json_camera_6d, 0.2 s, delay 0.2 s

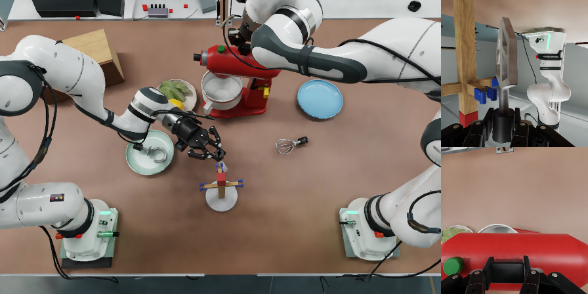R 83 -332 877, -9 7 99, 99 6 9, 41. L -3 28 888, 77 59 -24, 64 -72 27, 31. Camera 1058, -1 -36 -93
{"right": {"position": [0.083, -0.332, 0.877], "rotation": [0.056, -0.996, 0.071, 0.994, 0.062, 0.090], "gripper": 0.041}, "left": {"position": [-0.003, 0.028, 0.888], "rotation": [0.016, 0.361, 0.932, 0.639, -0.720, 0.268], "gripper": 0.031}}

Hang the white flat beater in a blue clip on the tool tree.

{"right": {"position": [0.060, -0.324, 0.890], "rotation": [0.034, -0.994, 0.104, 0.999, 0.030, -0.041], "gripper": 0.064}, "left": {"position": [-0.007, 0.028, 0.887], "rotation": [0.004, 0.353, 0.936, 0.636, -0.723, 0.270], "gripper": 0.000}}
